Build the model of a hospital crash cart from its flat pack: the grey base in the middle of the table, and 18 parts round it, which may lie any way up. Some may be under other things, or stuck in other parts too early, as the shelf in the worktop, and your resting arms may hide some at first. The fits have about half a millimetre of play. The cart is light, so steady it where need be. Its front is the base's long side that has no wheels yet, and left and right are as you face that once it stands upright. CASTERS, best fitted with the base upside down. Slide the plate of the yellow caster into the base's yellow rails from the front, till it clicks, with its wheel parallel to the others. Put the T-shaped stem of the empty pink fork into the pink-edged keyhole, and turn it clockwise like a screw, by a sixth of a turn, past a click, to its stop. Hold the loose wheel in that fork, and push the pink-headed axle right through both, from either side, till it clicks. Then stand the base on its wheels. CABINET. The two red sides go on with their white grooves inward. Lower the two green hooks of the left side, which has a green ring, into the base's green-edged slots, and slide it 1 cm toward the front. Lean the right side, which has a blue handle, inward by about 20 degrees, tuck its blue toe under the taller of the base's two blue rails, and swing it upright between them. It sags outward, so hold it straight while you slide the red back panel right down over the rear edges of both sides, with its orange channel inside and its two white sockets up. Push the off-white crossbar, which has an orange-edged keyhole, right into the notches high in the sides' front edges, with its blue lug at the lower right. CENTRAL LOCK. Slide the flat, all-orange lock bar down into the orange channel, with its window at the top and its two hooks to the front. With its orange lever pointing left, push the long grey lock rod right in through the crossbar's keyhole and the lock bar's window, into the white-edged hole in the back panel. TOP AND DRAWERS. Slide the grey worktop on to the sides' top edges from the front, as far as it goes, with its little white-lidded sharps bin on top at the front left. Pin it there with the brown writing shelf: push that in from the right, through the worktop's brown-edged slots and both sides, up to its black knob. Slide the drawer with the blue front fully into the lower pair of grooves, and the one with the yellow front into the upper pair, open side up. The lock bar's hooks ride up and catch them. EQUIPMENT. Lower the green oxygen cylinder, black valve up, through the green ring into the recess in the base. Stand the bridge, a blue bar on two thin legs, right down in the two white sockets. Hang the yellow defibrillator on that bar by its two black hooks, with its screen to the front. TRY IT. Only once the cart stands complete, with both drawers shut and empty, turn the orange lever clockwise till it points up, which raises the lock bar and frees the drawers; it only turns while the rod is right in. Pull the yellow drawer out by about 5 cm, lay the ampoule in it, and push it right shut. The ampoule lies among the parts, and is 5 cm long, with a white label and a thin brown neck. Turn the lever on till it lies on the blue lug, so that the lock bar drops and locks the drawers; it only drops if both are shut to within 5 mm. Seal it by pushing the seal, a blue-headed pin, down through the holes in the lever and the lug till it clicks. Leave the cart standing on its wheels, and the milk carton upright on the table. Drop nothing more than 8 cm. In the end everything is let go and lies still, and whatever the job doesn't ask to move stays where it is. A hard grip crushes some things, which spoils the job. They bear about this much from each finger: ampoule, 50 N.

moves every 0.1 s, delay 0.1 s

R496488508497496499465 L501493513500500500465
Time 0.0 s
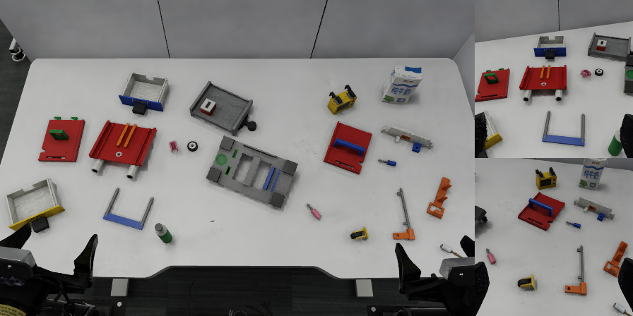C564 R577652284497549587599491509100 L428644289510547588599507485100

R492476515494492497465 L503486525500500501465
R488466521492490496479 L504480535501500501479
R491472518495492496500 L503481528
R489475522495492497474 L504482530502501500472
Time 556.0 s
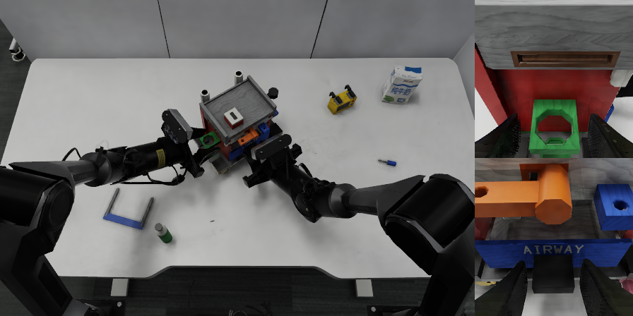C564 R508691348451549572583499556040 L483685351572550549556500417050

R517495473497499498500 L478487496501496500500
R519497468495499497500 L476489501501494501500
R522501463494498496500 L474493506501491502493
R524504460493498496500 L472495511501489504493
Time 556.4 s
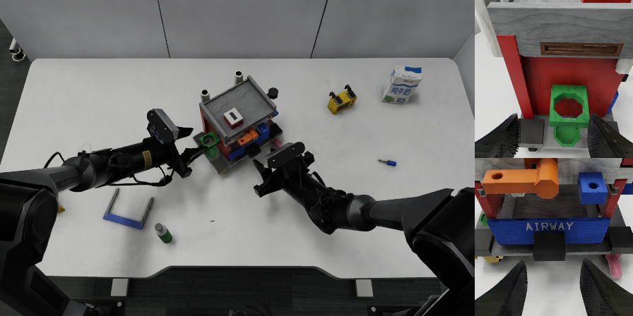C564 R514688340452551571583499556040 L476682351569550552560501420049

R520506466493498496500 L476497509501491504500
R512505478495498497500 L470497513501488504489
R504505488497498498500 L464497516501485505489
R500505493 L466497515501486505494
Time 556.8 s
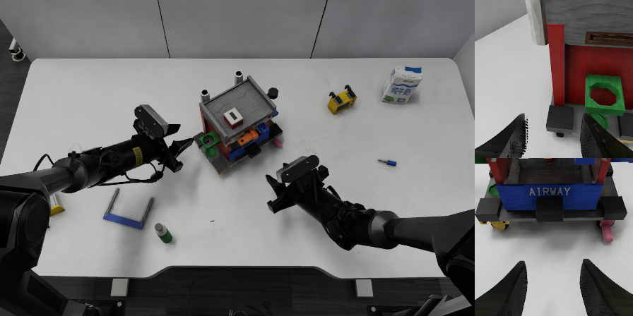C564 R520687332452555568582500557040 L468682355561553559568505427037

R500505494 L463498515501485506492
R500505495 L459497515500484506493
R500505495 L462497513500485505500
R500504496 L459496512500484505500
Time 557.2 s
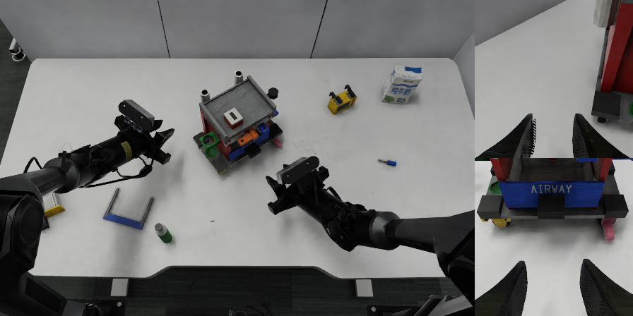C564 R520688331452556568582500558040 L458683359549556567577509437027

R500503497 L457495511500483506500
R500502498 L460494510500485505500
L458495507499484505500
L455495506499483505500
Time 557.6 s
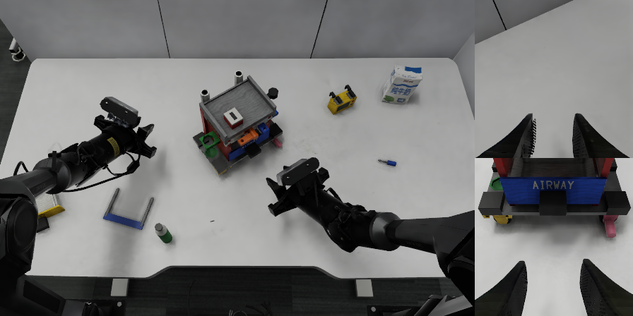C564 R520688331452556567581500558040 L444684362531561573587513452027

L460494504499485505500
L458494502498484504500
L456494499497483504500
L461494499497485503500
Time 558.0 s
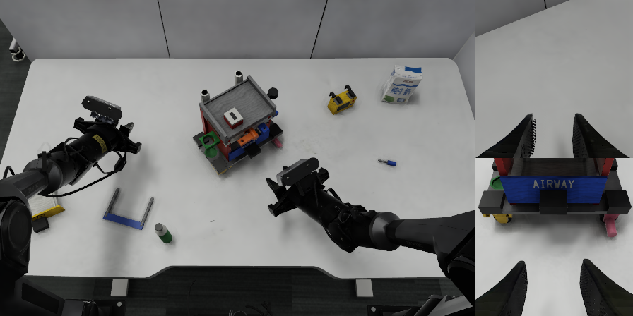C564 R520688331452557567581500558040 L431684363516565574593516466027

L460495495496484503500
L458496492496483503500
L463495492496485502500
L462496489495485502500
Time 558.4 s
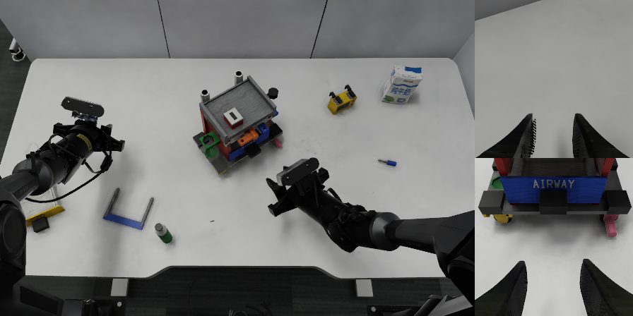C564 R520688331452557567581500558040 L419685361500570572597518481027

L461496486494484501500
L467496487495486501500
L467497483494485500500
L466498479493484500500
